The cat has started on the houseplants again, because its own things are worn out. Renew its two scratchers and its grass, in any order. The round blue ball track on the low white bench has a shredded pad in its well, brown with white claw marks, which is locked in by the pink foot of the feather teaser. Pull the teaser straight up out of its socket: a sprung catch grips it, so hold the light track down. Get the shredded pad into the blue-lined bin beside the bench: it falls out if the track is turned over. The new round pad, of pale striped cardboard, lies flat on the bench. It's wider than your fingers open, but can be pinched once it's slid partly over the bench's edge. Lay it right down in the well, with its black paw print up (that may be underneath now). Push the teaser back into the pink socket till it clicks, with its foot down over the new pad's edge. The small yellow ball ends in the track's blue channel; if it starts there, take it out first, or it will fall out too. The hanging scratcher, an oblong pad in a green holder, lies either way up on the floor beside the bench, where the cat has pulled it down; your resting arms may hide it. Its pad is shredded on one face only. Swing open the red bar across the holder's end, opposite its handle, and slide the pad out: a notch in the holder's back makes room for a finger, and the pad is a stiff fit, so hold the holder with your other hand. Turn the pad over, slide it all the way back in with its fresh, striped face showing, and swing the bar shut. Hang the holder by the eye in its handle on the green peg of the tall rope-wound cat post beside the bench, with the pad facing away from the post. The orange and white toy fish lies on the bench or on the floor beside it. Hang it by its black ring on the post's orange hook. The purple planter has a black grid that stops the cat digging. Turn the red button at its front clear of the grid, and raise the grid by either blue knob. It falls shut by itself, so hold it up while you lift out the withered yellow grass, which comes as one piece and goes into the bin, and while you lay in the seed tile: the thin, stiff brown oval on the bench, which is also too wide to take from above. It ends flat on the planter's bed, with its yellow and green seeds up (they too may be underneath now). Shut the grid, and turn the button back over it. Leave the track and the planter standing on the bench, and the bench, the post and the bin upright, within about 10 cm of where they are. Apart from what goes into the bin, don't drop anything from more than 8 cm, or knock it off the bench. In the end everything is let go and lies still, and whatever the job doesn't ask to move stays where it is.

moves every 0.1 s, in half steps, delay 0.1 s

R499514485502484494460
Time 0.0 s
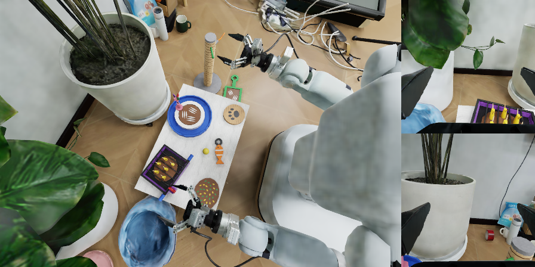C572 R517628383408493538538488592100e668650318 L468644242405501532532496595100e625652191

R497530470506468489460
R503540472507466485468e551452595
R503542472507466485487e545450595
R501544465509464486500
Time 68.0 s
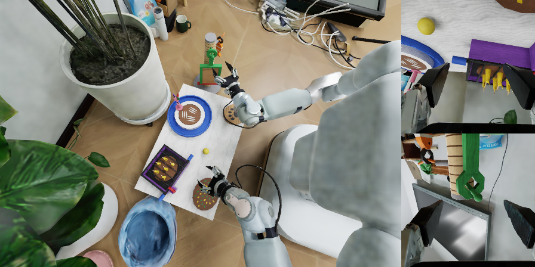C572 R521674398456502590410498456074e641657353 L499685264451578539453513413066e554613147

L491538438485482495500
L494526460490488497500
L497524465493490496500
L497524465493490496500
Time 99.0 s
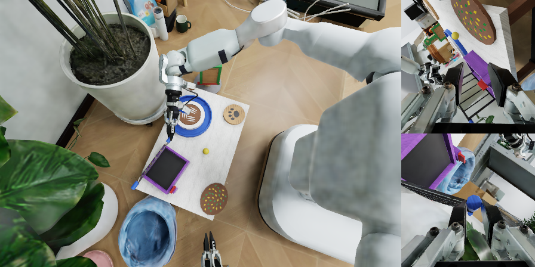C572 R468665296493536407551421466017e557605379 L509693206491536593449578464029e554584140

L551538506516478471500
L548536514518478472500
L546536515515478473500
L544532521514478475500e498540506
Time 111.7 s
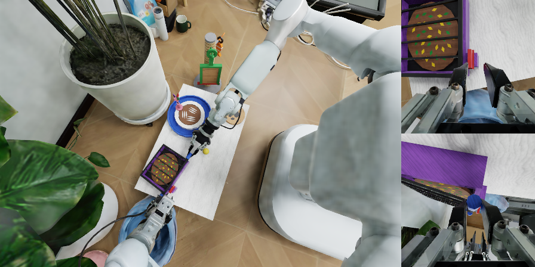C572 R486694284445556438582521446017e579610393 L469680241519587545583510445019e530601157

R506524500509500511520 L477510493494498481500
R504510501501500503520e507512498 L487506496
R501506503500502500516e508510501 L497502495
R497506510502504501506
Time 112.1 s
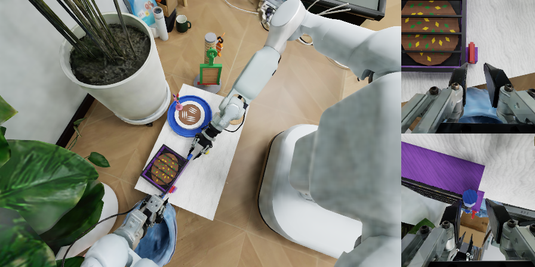C572 R487697282441554440580529448032e580613392 L466682240528586542584499446019e522603165

R496506511
R495504509
R494504511
R505484518
R511470525
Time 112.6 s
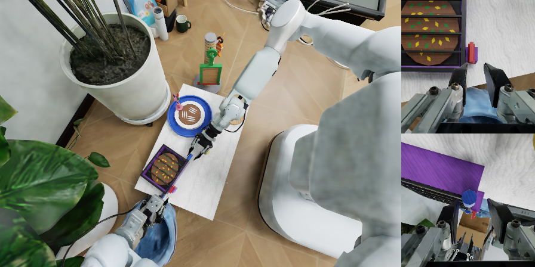C572 R487697282441554440580529448035e580613392 L466682240528586542584499446019e522603165

R508464526 Le495476496
R501478517 Le492472498
R501484515 L499502496
R503484516
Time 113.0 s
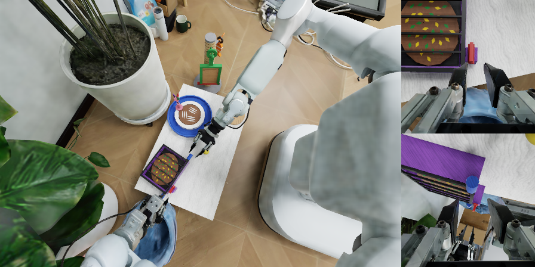C572 R490691285441555440580529448035e584609396 L466681240528586542584499446019e521600164

R503484518
R499486516 Le494478500
R499488516 Le494474500
R499488515 L499502496
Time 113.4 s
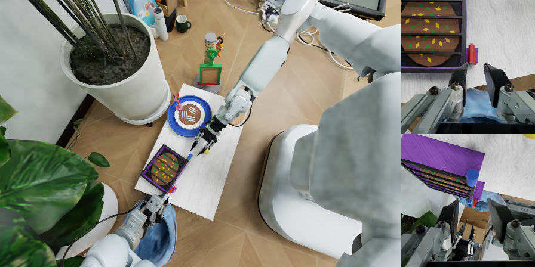C572 R491688287441555440580529448035e586607397 L466681240528586543584499446019e521598164

R499488515
R499490515
R496494513
R494500511 Le496486501
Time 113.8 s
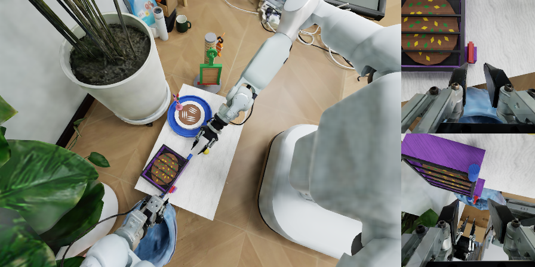C572 R492685288441554440580529448035e587606398 L466682240528586542584498446019e521596164

R494502511 Le496486501
R494502511
R495502509
R495502509
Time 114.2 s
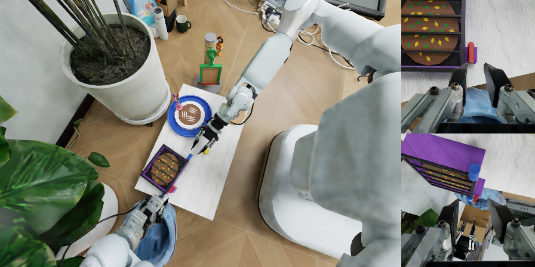C572 R492685288441554440580529448035e588605399 L466682240528586542584499446019e520595164

R494502511
R492502510
R492502510
R494504511
R494504511
R495504509
R495504509
R494504511 L504526514
R494504511 L507552530499502502500
R495504509 L512544521
R495504509 L514534515
R494504511 L511538518
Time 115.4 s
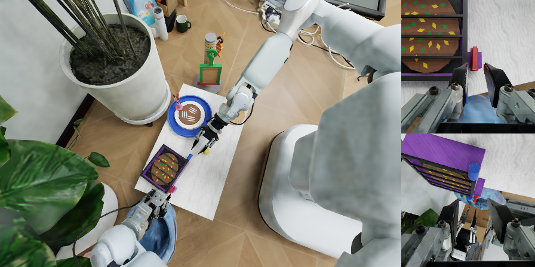C572 R492685288441554440580529448035e588605399 L467689244528586542584500446019e519597166

R494504511 L515538518e492500510
R495504509 L511526510e494494506
R495504509 L505510504498500499480
R494504511 L503504503500500500480
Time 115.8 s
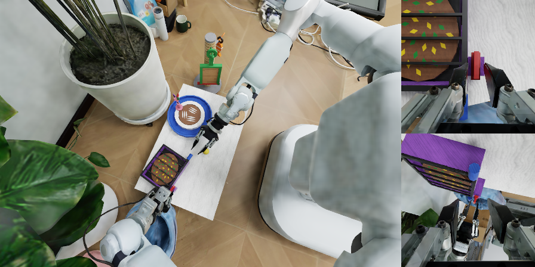C572 R492685288441554440580529448035e588605399 L469695246528587542584499446016e518598168

R494504511 L501500503500500500488
R495504509 L501500503500500500495
R495504509 L501500503500500500495
R494504511 L501500503500500500495
R494504511 L501500503500484500495
R495504509 L501500503500468500495
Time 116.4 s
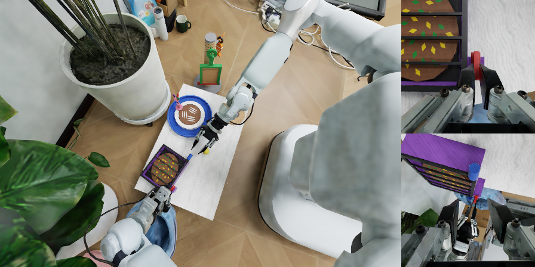C572 R492685288441554440580529448035e588605399 L469695247526587542585499448006e518597167

R495504509 L503500503502464501495
R494504511 L503500503502464501495
R494504511 L501500503500462500495
R495504509 L501500503500462500495
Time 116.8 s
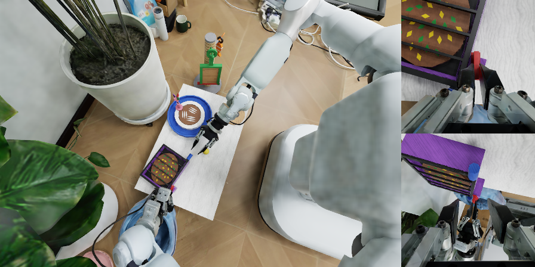C572 R492685288441554440580529448035e588605399 L469695247514587548596499473006e525596160

R495504509 L503500503500464500495
R494504511 L503500503502464501495
R494504511 L503500503501464503495
R495504509 L503500503500464500495
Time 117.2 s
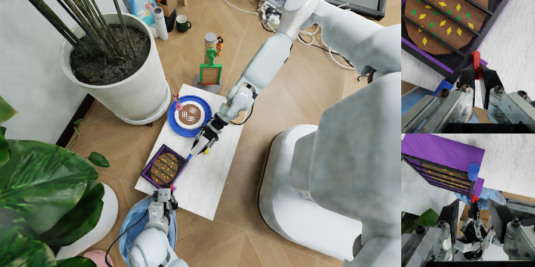C572 R492685288441554440580529448035e588605399 L468695247499587550600500502006e531595154

R495504509 L503500503500464500495
R494504511 L503500503500464500495
R494504511 L503500503500464500495
R495504509 L503500503499464502495
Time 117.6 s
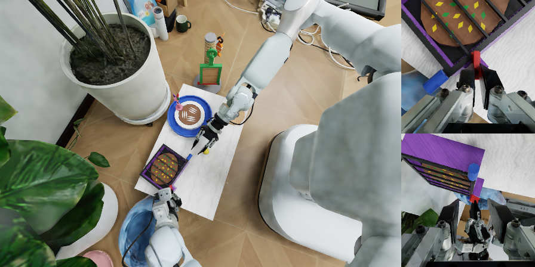C572 R492685288441554440580529448035e588605399 L468695247485587548595500530006e536595151

R495504509 L503500503499464502495
R494504511 L503500503500464500495
R494504511 L504500501502464501495
R495504509 L504500501502464501495
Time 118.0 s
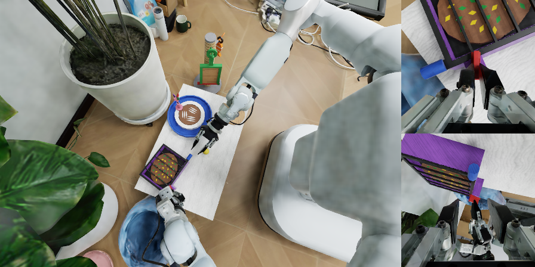C572 R492685288441554440580529448035e588605399 L468695247472587541583500556006e538596149

R495504509 L504500501500464500495
R494504511 L503498503500464500495
R494504511 L503498503500464500495
R495504509 L501500503500464500495e484506511
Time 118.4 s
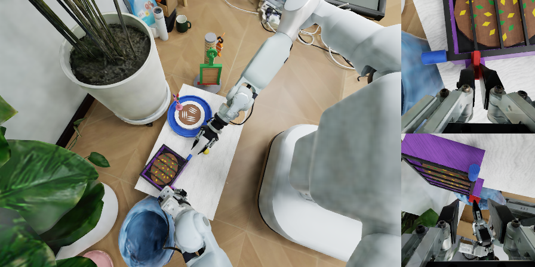C572 R492685288441554440580529448035e588605399 L468695247461586532563500578006e538598150

R495504509 L501500503500482500519e487498508
R494504511 L503500503499498502519
R494504511 L501500503500500500515
R495504509 L501500503500500500505
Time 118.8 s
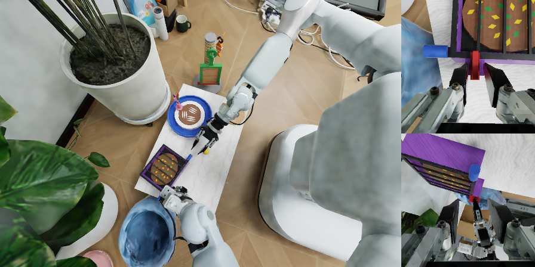C572 R492685288441554440580529448035e588605399 L468695247457586527553500585021e537599151

R495504509
R494504511
R494504511
R495504509 L501476503
R495504509 L500450500
R494504511 L495434503
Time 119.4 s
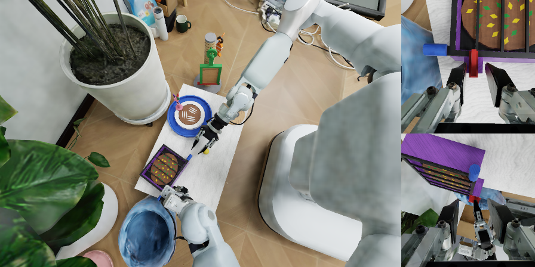C572 R492685288441554440580529448035e588605399 L469692247458587526553500585023e537598151

R494504511 L495432503
R495504509 L497460503
R495504509 L495484503
R494504511
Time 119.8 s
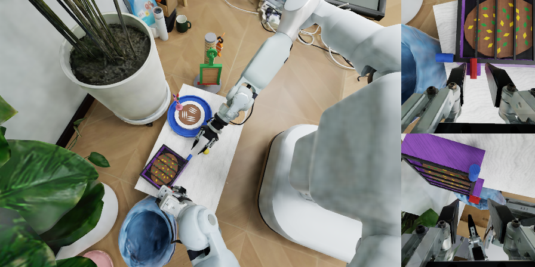C572 R492685288441554440580529448035e588605399 L468682248457586527553500585023e538595149

R494504511
R495504509
R495504509
R494504511
R494504511
R495504509
R495504509
R494504511
R494504511
R495504509
R506504527499518496530
R517504545497532489530
R530506550497536484522
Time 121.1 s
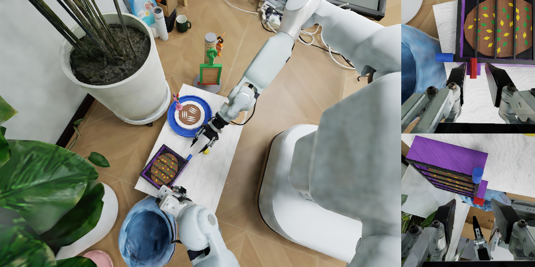C572 R493685291438556445576527441051e590606399 L468682248457586527553500585023e538595149

R531506552497536484507
R535508555497536484500
R538510559499538485500
R540510559498536487500
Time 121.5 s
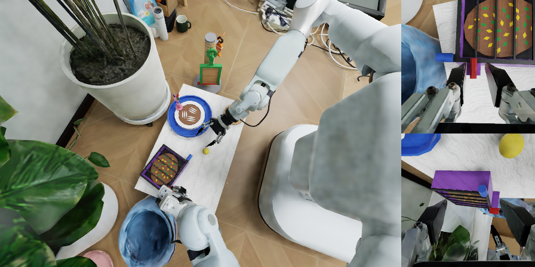C572 R500686302433562461561516422065e599606402 L468682248457586527553500585023e538595149

R543512560498534487500
R526510542501522492500
R527510540499522491500e535506503
R536514558498530487500e545504504
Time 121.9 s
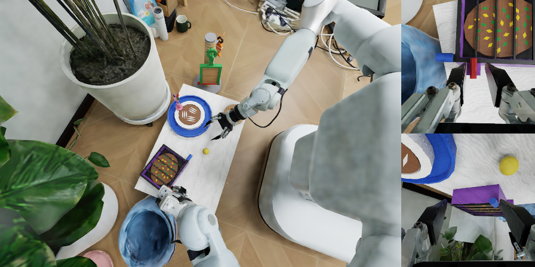C572 R506688310431567472547511412065e606606403 L468682248457586527553500585023e538595149

R533514548501522490500
R531512548501522492500
R540516559499530489500
R534514551501524490500
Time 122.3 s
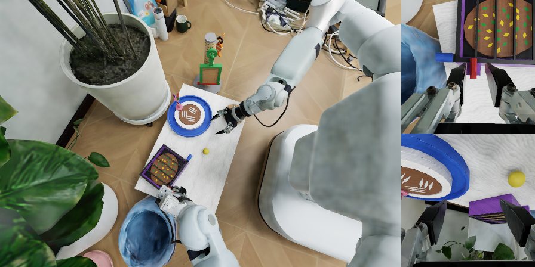C572 R514690320433573484529505404065e613606404 L468682248457586527553500585023e538595149

R534514549499522489500
R539516561499528489500
R536516556501524492500
R538514550501524490500
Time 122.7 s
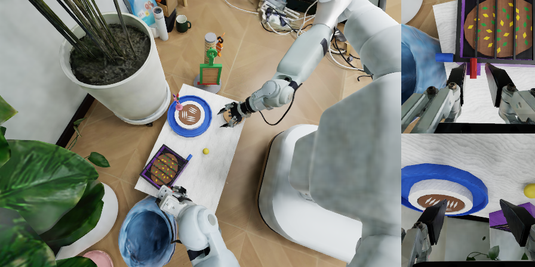C572 R521692329437577493512501401065e619603404 L468682248457586527553500585023e538595149

R540516557502526488500
R536514552501524492500
R522510537501514496500
R520510530502512494500
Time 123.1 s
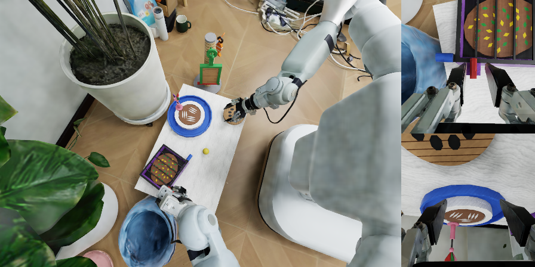C572 R528695337441581501497500400065e623601405 L468682248457586527553500585023e538595149

R521510532502514494500
R519508531502512494500
R518510529502510494500
R512506527503510497500e518500497
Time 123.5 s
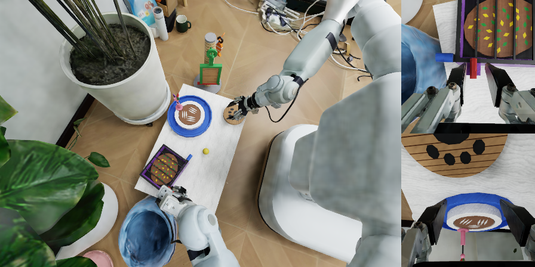C572 R532696341445583505490499401065e625600405 L468682248457586527553500585023e538595149

R513506525503508497500e518500497
R514508521501508496500
R513508523501508496500
R513508525503508497500
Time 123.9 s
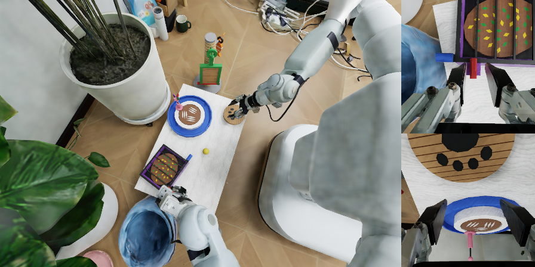C572 R534697344447585507485499401065e627600405 L468682248457586527553500585023e538595149

R510506522503506499500
R506504515
R505504512
R505504512
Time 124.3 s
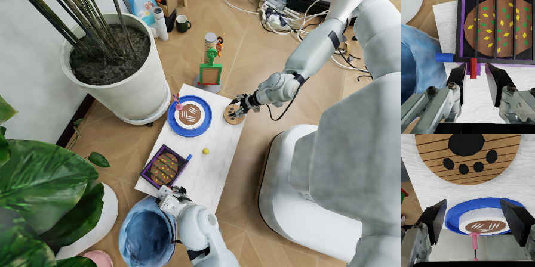C572 R535697345448585508483499402065e628599405 L468682248457586527553500585023e538595149

R505504512
R503504511
R503504509
R503504509
R503504509
R503504511
R503504511
R503502509
R503502509
R503502509
R503502509
R501502509
R500502506
R501502504
R501502504
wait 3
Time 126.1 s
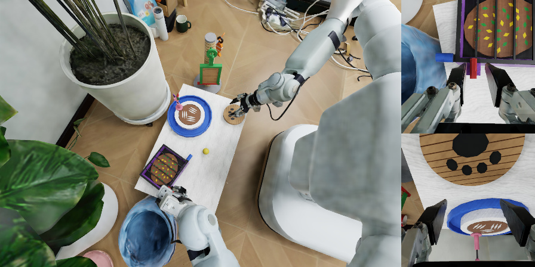C572 R535697346448585509482500402065e628599405 L468682248457586527553500585023e538595149

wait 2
R487528502
R475554505
R482544503
R486534504
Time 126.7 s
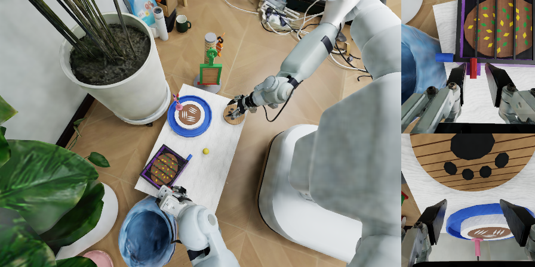C572 R533702347448585510482500402065e626602404 L468682248457586527553500585023e538595149

R481534500
R485532501
R491524501
R509512497
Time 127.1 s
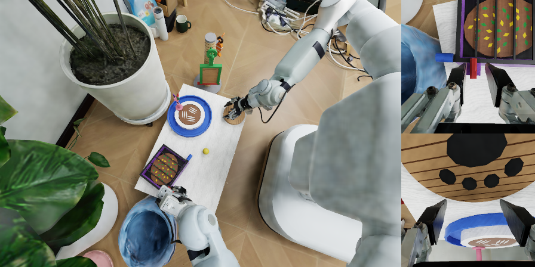C572 R530709348448585510482500402065e623606403 L468682248457586527553500585023e538595149

R523504493
R542502488
R553504486
R555504486
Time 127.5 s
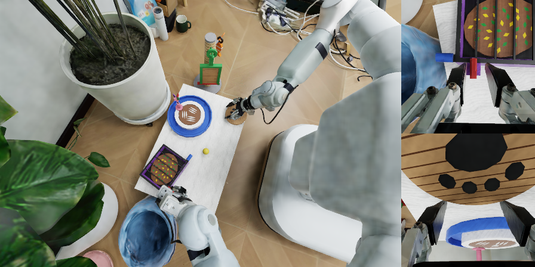C572 R534710348447584510482500402065e625605403 L468682248457586527553500585023e538595149

R551506487
R537504489
R528504490
R508486496
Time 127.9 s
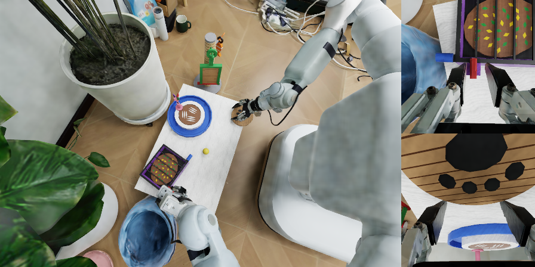C572 R541710346447584510482500402066e628603404 L468682248457586527553500585023e538595149

R489468501
R479430501
R480402502e526464504
R486432498e521478500
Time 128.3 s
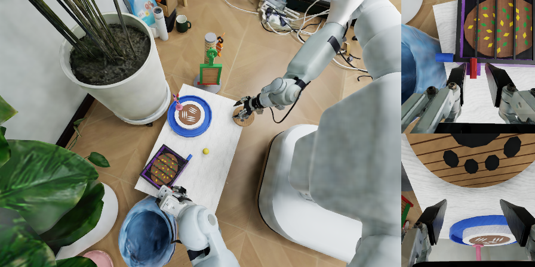C572 R541702346449585510482500402066e630600404 L468682248457586527553500585023e538595149

R491474495
R501498496
hold
hold
R473496500501496503474 L505500529501498498507
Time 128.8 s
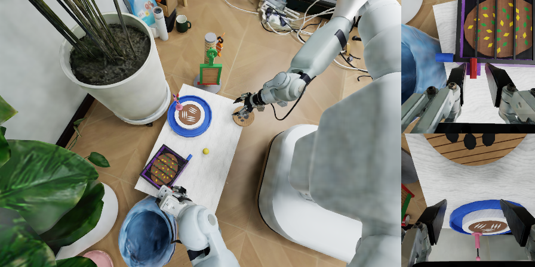C572 R539696346448585510482500402066e632597404 L468682248457586527553500585023e537596150

R446492504500494506474 L511500558501496496507
R430488509501494511482 L511498575501496498505
R455490509502498507494 L504496546
R456492507500498506500 L503498547501498498500
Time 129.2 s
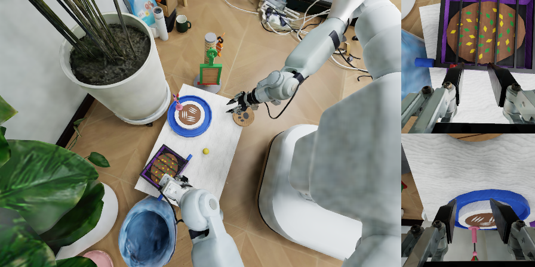C572 R532695347445583508485500401041e630599404 L470683257458587525551500586029e532600155

R441492506500494506500 L504500558499494496500e448508548
R430490509502494507500 L509498575499496496500e440508560
R454490506502498507500 L502500540
R456492505500498506500 L503504541499496496500
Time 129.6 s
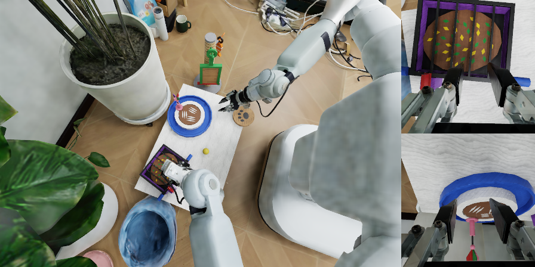C572 R521693348441580507488500401040e625602404 L472682270460588524549498587029e521603166

R444492505501496504500 L505508554496492492500
R429488511502496507500 L507506574496494492500e445508577
R452490505e485520495 L500502544e463492549
R454492506e485522493 L500508538497494497500
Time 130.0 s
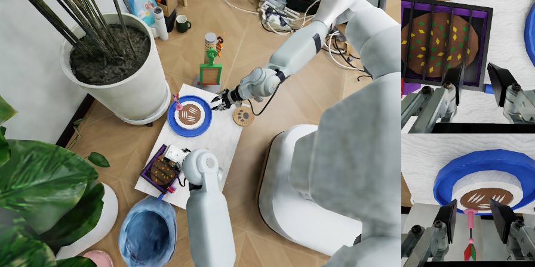C572 R511692349438578506490500400040e621605404 L474683281463590521545497589029e514605176

R444496503499498502500 L506516552494490492500
R432492507500496506500 L511518571495492490500
R455492509 L500510540497494495500e473486552
R456492507 L503516537496492494500e474482553
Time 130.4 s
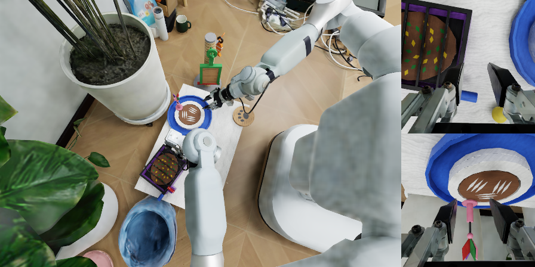C572 R500691350436577505492500400040e616609402 L475685293467593517541498591029e507607191

R442490504499498502500 L505524548492490491500
R433486506 L510526560495490490500
R453490508501500504500 L499518535496492492500
R461492502 L501518528496494492500e485482546
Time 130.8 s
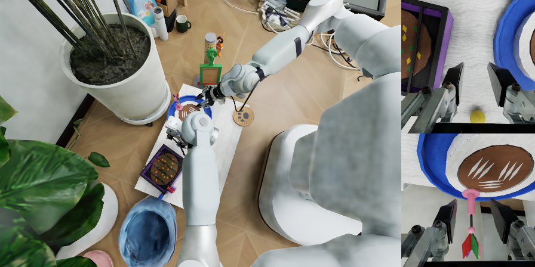C572 R490690351435576505493500400040e610612401 L477689303472595512535498594029e502606204

R464494501 L503518528496492492500e485476548
R466492501 L500516525495494496500
R472492503499498502500 L500516519497494497500
R476494503 L501514515497494497500
